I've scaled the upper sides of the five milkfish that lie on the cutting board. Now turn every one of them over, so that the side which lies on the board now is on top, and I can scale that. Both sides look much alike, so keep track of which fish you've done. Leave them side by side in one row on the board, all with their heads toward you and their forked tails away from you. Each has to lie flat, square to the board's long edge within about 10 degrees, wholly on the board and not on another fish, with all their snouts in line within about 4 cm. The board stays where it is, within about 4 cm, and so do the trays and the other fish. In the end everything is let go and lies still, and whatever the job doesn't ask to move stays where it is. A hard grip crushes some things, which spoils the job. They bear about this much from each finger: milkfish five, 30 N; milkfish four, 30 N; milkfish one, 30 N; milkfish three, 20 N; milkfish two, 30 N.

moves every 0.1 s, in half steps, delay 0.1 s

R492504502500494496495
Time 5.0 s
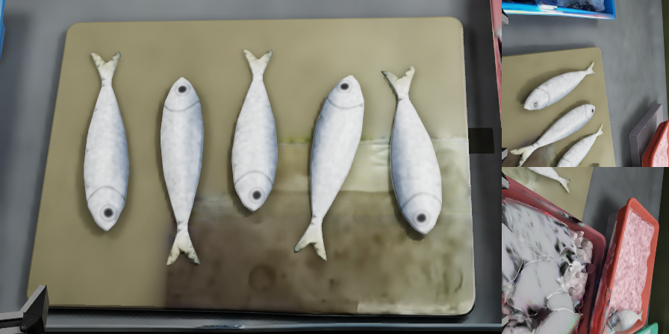C572 R588664304482556581597497524107e581658187 L423669280524559577596499471107e430637157

R484506505500486494495
R472512508499476488493
R465516510499468484493
R460522508497464484493e568470500
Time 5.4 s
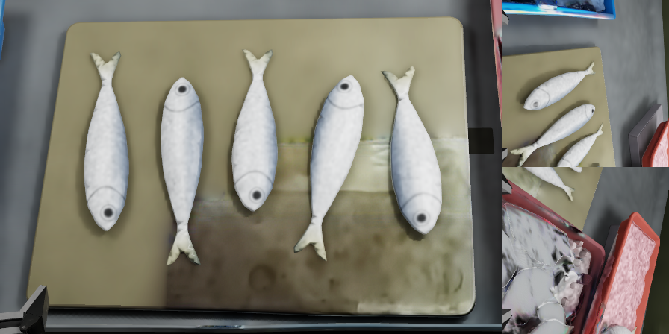C572 R583665306474557578592490539099e588656187 L423669280524559577596499471107e430637157

R460522508497466482493
R463520510497466482493
R459520510497464484493
R461518512499464482493
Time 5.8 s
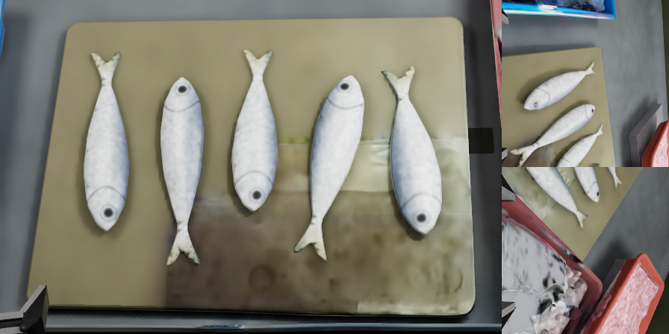C572 R574669308462562568577480561090e600650190 L423669280524559577596499471107e430637157

R461518512499464482493
R461516512499464482493
R461516512499466482493
R461516514501464482493
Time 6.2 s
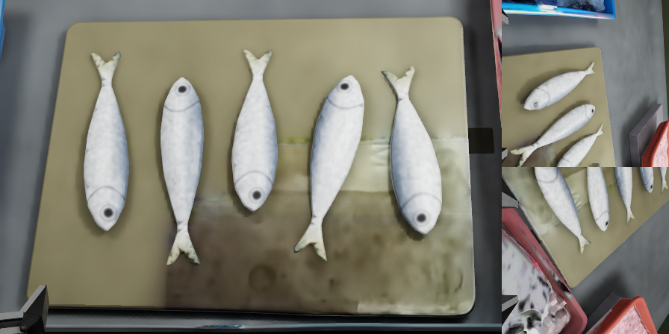C572 R566672311454568557556472578081e610645198 L423669280524559577596499471107e430637157

R461516514501464484493
R463516514499466482495
R461514514499466482500
R461512514501464482500
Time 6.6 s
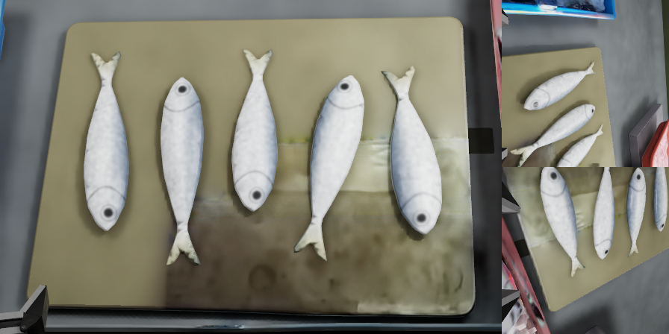C572 R558676313450574545531467589074e617640210 L423669280524559577596499471107e430637157

R463514514501464482500
R463514516499464482500
R461514516499464484500
R461512518501466484500
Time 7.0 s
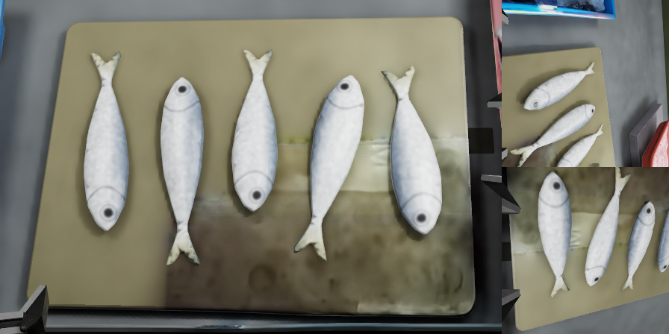C572 R550679315449581530502466594074e618637222 L423669280524559577596499471107e430637157

R461512518501466484500
R459512516501464484500
R461512518501466482500
R461512518501466482500
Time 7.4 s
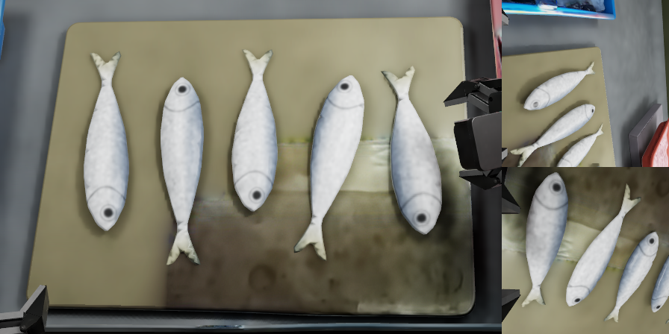C572 R542683317454587518475468591074e614638235 L423669280524559577596499471107e430637157

R459510516501464484500
R459512516499464484500
R459512518499466484500
R459512518501466484500
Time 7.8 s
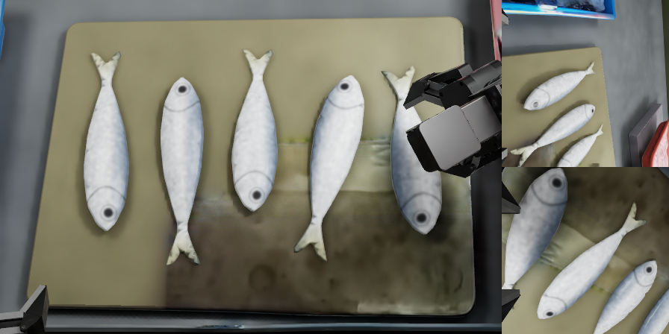C572 R534686320461592506448473581074e607638247 L423669280524559577596499471107e430637157

R461512518501466484500
R461512516501466484500
R461512518501466482500
R461512516499464482500
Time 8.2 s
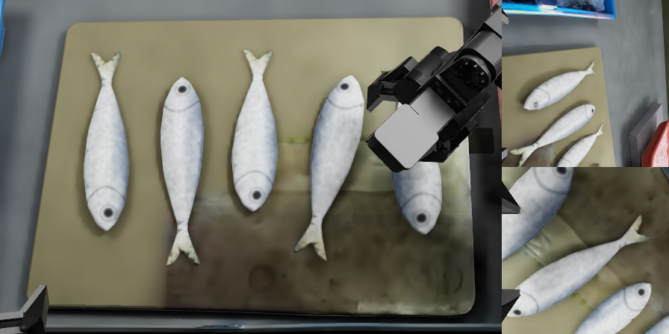C572 R527689322472596498427480565074e597637258 L423669280524559577596499471107e430637157

R461512516499464484500
R463512518501466484500
R467510516501470484500
R477506513499480488500e464470538
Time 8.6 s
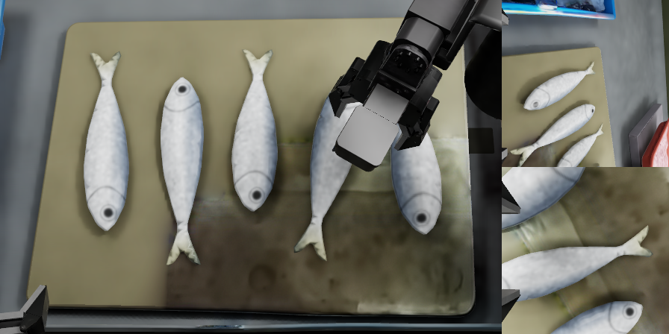C572 R519692325485599492411490545074e586633268 L423669280524559577596499471107e430637157

R483506511500484492500e472468534
R487504511501484490500
R482504507502484492500
R484504507502486494500
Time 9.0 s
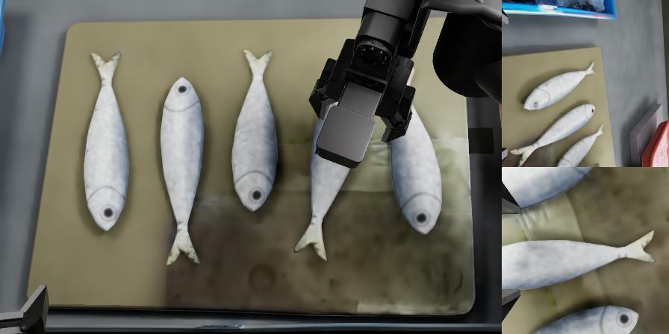C572 R515693326491599490406495535074e579629274 L423669280524559577596499471107e430637157

R490504507500490494500
R490502507500492496500
R490502507500492496500e483476517
R490502507502492496500e483474519
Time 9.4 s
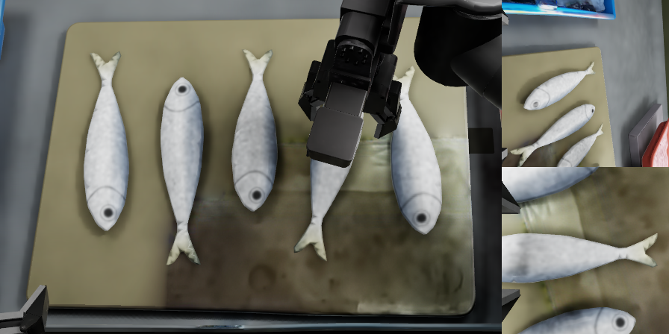C572 R513694327494599489404498529074e574627277 L423669280524559577596499471107e430637157

R494500506502490494500
R496500502500494496500
hold
hold
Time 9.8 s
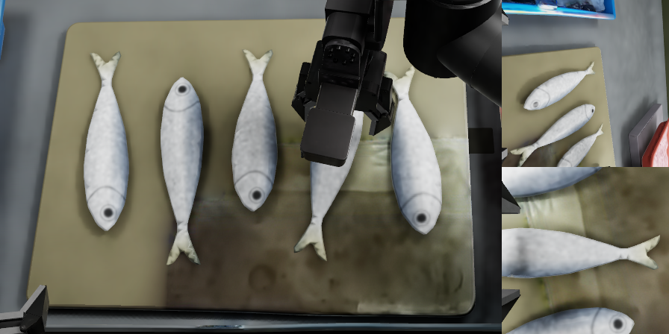C572 R512695327498599490403500525074e572624279 L423669280524559577596499471107e430637157

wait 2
R498508500 L504498502500500498494
R496518500 L508498502502502496494
R496526498 L514494505502502494489e478484495
R498530496500502500500 L518496505502502492489e468478494
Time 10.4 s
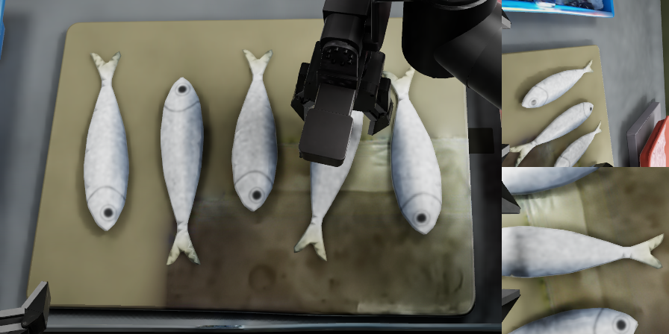C572 R512697328498599490403500525074e571625279 L425669281526557578596496471100e429637157

R500530496 L520496505502504494489
R500528496 L524496507501502490489
R500518496 L520496507502502492489
R500512496 L518492507504502492489e468478498
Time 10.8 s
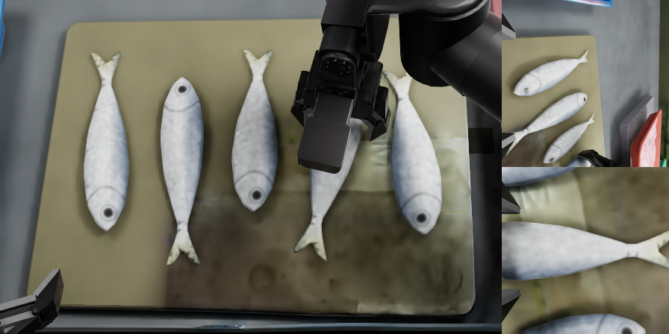C572 R512701328498600490403500526074e569626278 L429668282531555578595491469085e425635157

R500512498 L525492509503504490491e460472496
R500510498 L518502501500504494494
R500506496500500500494e502492504 L518498503502502494500
R500504498500500500494e504492504 L524494505501502490500e478488503
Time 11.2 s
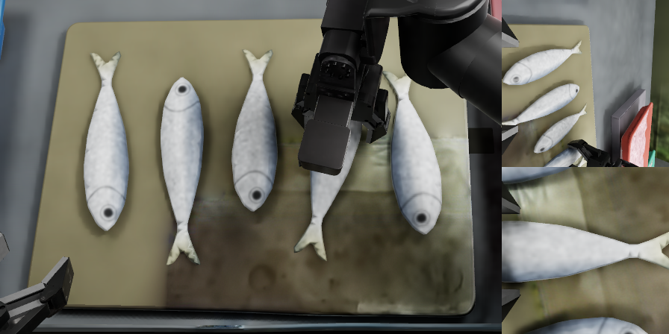C572 R511703327497599490403500526072e569626278 L433666283535552578593487467076e420633157

R504500502500498500489 L520494507502502492500e472484502
R502500502500500500489 L518498503500504494500
R500498500500500500489 L524496505501504490500
R498500498500500500489 L520496507502502492500
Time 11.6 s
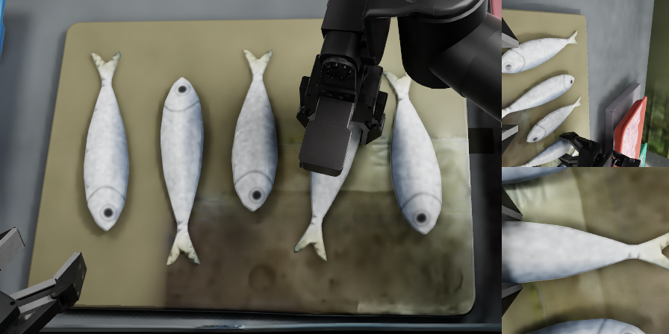C572 R512703328498599490403500526058e569625279 L438665285540548578592481465076e417631158

R500500500500500500489 L520494507504502492500e478490505
R500500500500500500489 L525492509503502490500e474488506
R500500500500500500489 L520500503500504492500
R500500500500500500494 L520496505502504492500
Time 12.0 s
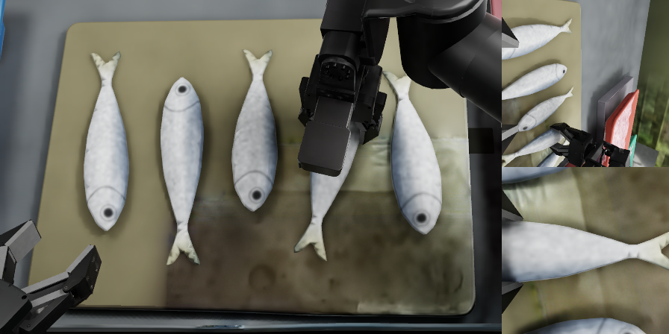C572 R512703328498599490403500526055e569625279 L442664286544544578590476463076e415631159

R500500500500500500494 L525492509503504490500
R500500500500500500494 L520494507502502492500
R500500500500500500504 L520494507502502492500e486498507
L525492509503504490500e484498509
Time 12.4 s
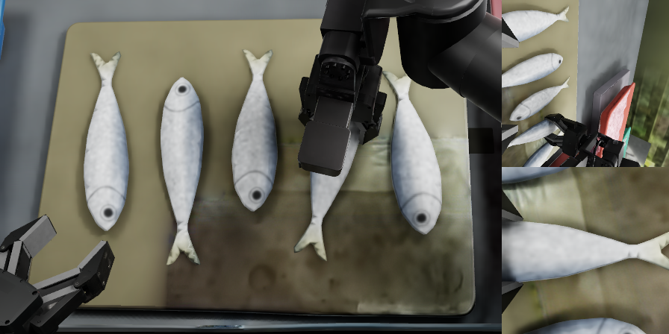C572 R512703328498599490403500526055e569625279 L446662288548540578588471461076e414632160

L520498503502504494500
R500490500 L520496505502502492500
R500482500e512486505 L525492509503502490500
R500482502e510486505 L518494507504502492500
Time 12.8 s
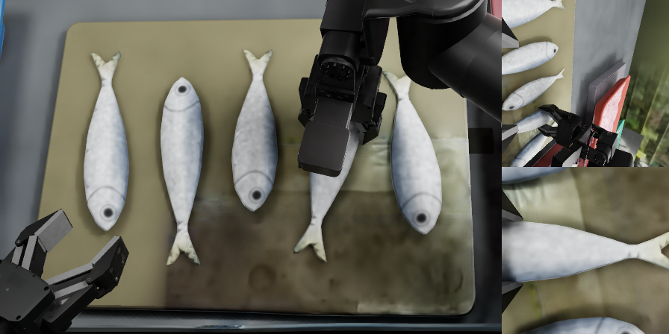C572 R511702327497599489403500526055e570625279 L451661289552536578585467459076e413633162

R504476504498502500500 L514496505502502494500
R502472498494504502500 L514494505502502494500e490502509
R500466500494506502500 L518494507502502494500e490502509
R500468500494506502500 L516498505502502494500
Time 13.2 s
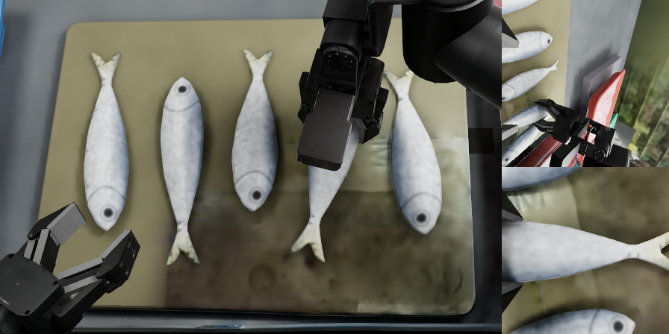C572 R512697326496599486404500528055e571623279 L454660290554532577583464457076e413635163

R498468500492508504500 L516496505502502492500
R500468498488510505500 L516494505502502492500
R500466496486510507500 L518494507502502494500
R500470498486510505500 L516494505502502494500
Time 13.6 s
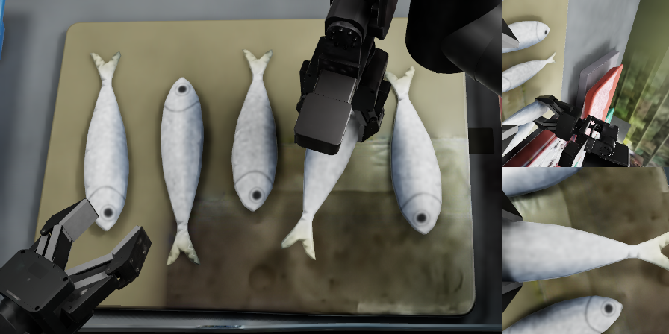C572 R511691325491597478406499533055e572622280 L457659291557529577580460456076e413636164

R500474494482514505500e502484506 L520494507504502492500
R495474490477518509500e502484506 L525492509503504490500
R504482496484514505500 L520494507502502492500e495508510
R506484496484514505500 L520492507502502492500
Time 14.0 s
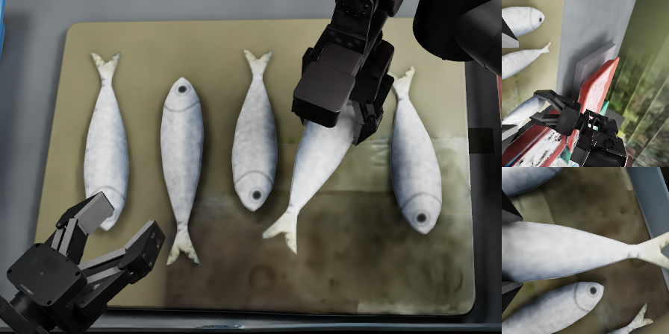C572 R510687323484593466410500543055e572620280 L461658292560524577577457454076e413638166

R499480488476516507500 L524494507503504490500
R500486492482514505500 L518494507504502492500
R497486490482514507500e506490504 L520494507502502492500
R495478484477516509500e510490503 L525492509503502490500
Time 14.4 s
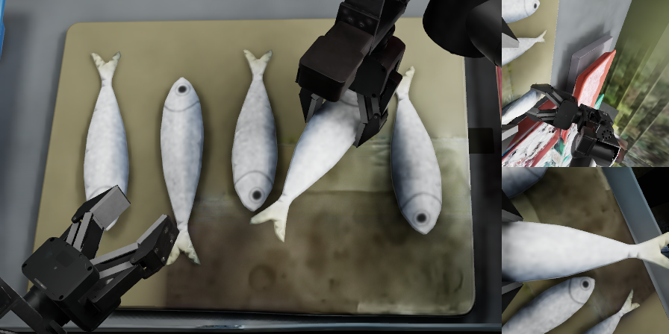C572 R509683320474585455415501552055e573621280 L465656293562520576574453451076e414640168

R506484496484512503500 L520494507502502492500
R502484492482512505500 L520494507501504490500
R497478488477518509500 L525492509503504490500
R502484492482514507500 L518494507504502492500
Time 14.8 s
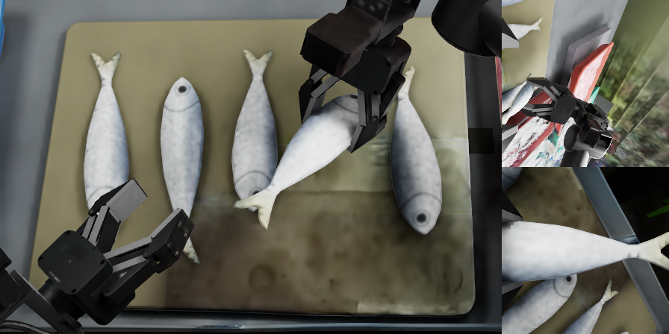C572 R509680318465576446421506561055e575620280 L470655294565514574569449449076e415643170

R501484490482512507500e512492501 L520492507502502492500
R495478484475516510500e514492499 L525492509503502490500
R504486492482512503500 L520492507504502492500
R502484492482512505500 L520494507501502490500
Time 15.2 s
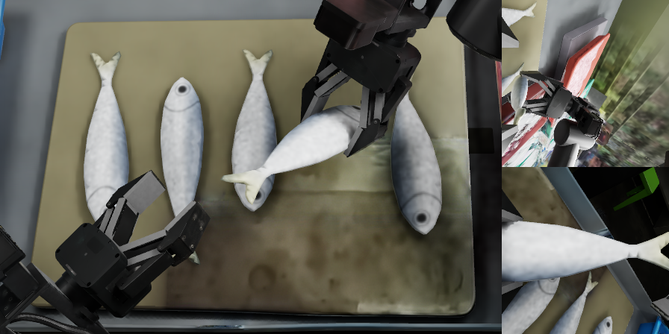C572 R508676316455566440427511567055e578620279 L474654296567509574565446447076e417646172

R497478486476516507500 L525492509501504490500
R501484490482512507500 L520492507502502492500
R499484488482512507500 L520492507504502492500
R495478484477516509500e524498493 L525492509503502490500e501512514
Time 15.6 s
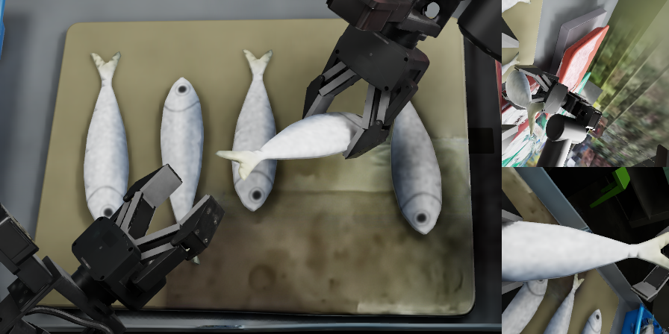C572 R508673313446555436433518572055e581621278 L478652297569504573561443445076e419649174

R499484490482512507500e520494497 L520494507502502492500e497508514
R503486490482512505500 L520494505502504492500
R497476488477516509500 L524492507503504490500
R499484490482512507500 L520494507504502492500
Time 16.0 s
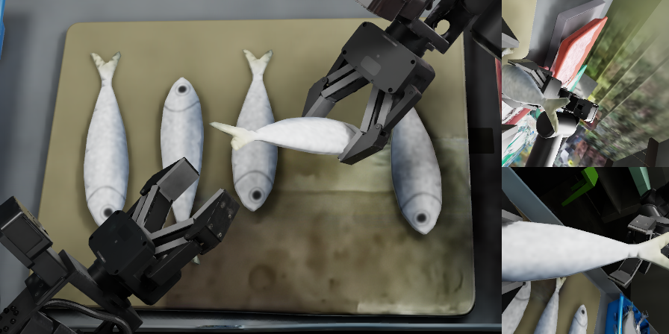C572 R507669311436541435440526576055e585621276 L482651298570498571556440443076e420651177

R497484488482512507500 L520494507504502492500
R495476486477516509500 L525490509503504488500
R501482490482512507500 L520492507501502490500e497508516
R499482490482512507500 L518492507502502492500e493506516
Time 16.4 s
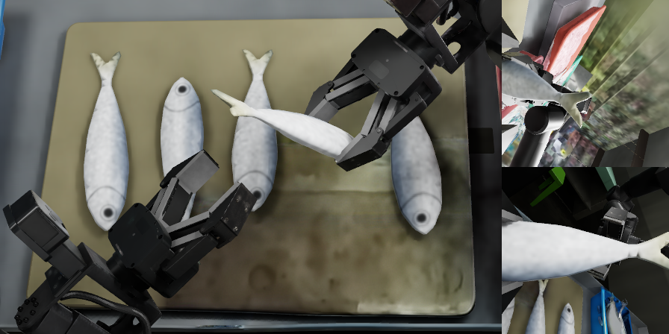C572 R506666309428529437446533577055e589623274 L486649300571492570551437441076e422653179

R495476488477516509500 L524494507502504492500
R499484488480512507500 L520494507504504492500
R499484488480512507500 L520492507504502492500
R497476486477516509500 L525492509503502490500
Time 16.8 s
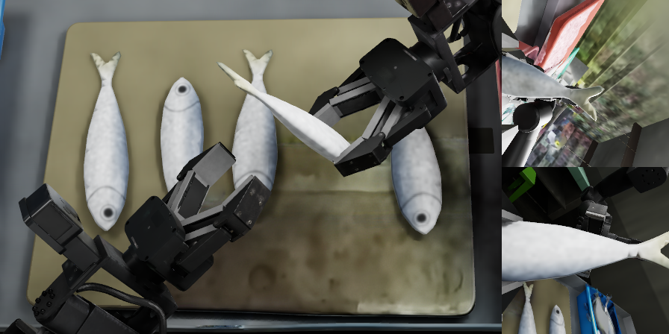C572 R505662307420516442452542577055e593625271 L490649301572487569547436439076e422655182

R501482488482512507500 L520492507502502492500e497508518
R499482488483512509500 L520494507502502492500e493506520
R497476488479516511500 L526494506503504490500
R501484488482512507500 L522494505502504492500
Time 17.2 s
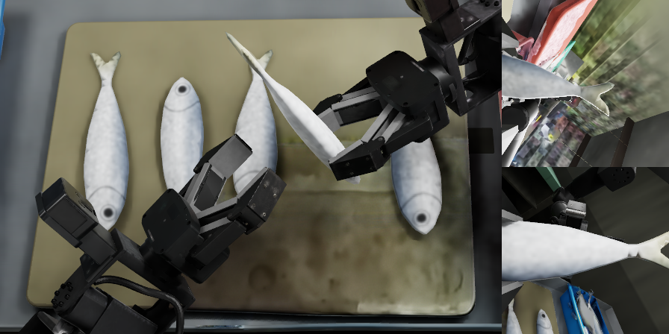C572 R505658304414503450458551575055e598626267 L495647302572481567541434437076e424657185

R499482488480512507500 L520492507502502492500
R497476488477516509500 L522492507503502490500
R501484488482512507500 L520494505504504492500e495506520
R501488490488508507500 L517494509e485504525
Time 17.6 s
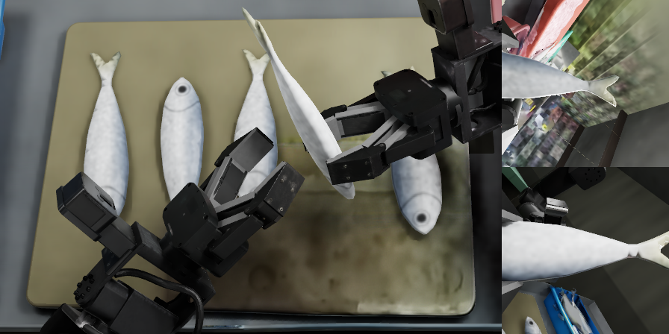C572 R504655302409492458462559571055e603628262 L499646303572476565536433436076e426659187

R500486494488508507500 L517496511500502498500
R500488494488508505500 L517494511
R500488494490508505500 L515494511
R500488494490506505500 L515494509502500498500
